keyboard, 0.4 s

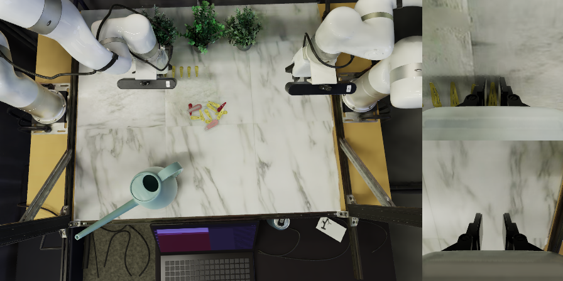R 282 841 352, 0 100 0, 100 0 3, 25. L -189 951 406, 0 100 0, -100 0 0, 16. Camera 967, 0 98 17, 100 0 0

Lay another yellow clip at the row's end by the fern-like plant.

R> x1 L> d16 r30 s9 q12 x1
